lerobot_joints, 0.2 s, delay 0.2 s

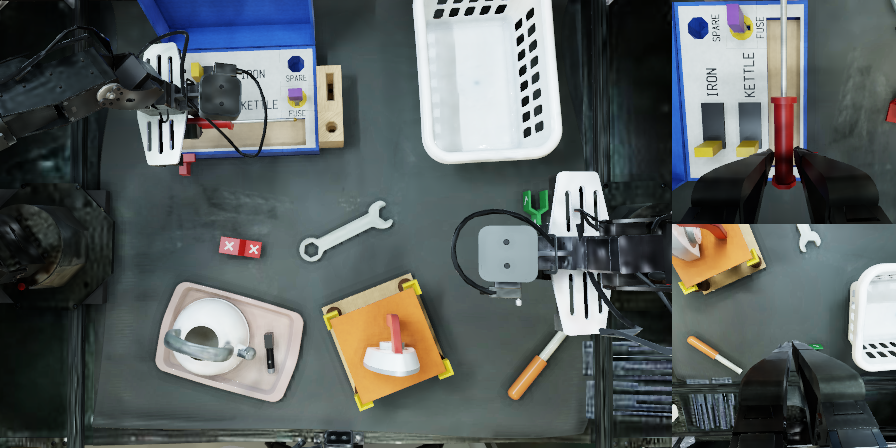R joints 1 -28 19 0 83 1, -6 -206 277, 0 24 -97, 100 1 0, 0. L joints 38 -9 32 -7 57 38, 177 205 125, 1 -21 -98, -100 -3 -1, 16. Camera 0 -2 857, 4 1 -100, 0 -100 -1
{"right_j1.pos": 1.0, "right_j2.pos": -27.8, "right_j3.pos": 19.2, "right_j4.pos": -0.4, "right_j5.pos": 83.3, "right_j6.pos": 1.2, "right_grip.pos": 0, "left_j1.pos": 37.7, "left_j2.pos": -9.3, "left_j3.pos": 32.4, "left_j4.pos": -7.0, "left_j5.pos": 56.7, "left_j6.pos": 38.4, "left_grip.pos": 24}

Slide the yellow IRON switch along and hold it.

{"right_j1.pos": 1.0, "right_j2.pos": -27.8, "right_j3.pos": 19.2, "right_j4.pos": -0.4, "right_j5.pos": 83.3, "right_j6.pos": 1.2, "right_grip.pos": 0, "left_j1.pos": 38.1, "left_j2.pos": -3.9, "left_j3.pos": 37.6, "left_j4.pos": -7.0, "left_j5.pos": 48.6, "left_j6.pos": 39.7, "left_grip.pos": 0}
